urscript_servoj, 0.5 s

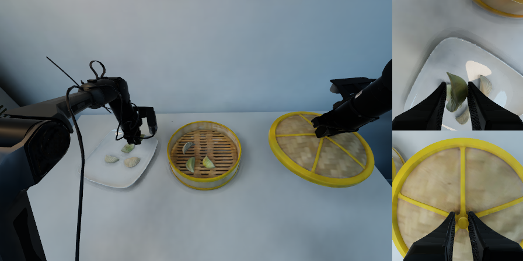R joints -6 85 -70 4 61 -13, 333 -316 194, 31 4 -95, 10 -100 -1, 18. L joints -5 121 -96 -3 66 72, 435 246 77, 7 -1 -100, -97 -24 -6, 28. Camera 17 15 549, 69 3 -73, -1 -100 -4
servoj([-0.1125, 1.4830, -1.2133, 0.0714, 1.0676, -0.2329]) # right
rq_move(208) # right
servoj([-0.0850, 2.1185, -1.6762, -0.0503, 1.1446, 1.2518]) # left
rq_move(183) # left

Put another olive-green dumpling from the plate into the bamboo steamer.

rq_move(255) # right
servoj([-0.2250, 2.0739, -1.7210, -0.0741, 1.1725, 0.9870]) # left
rq_move(255) # left
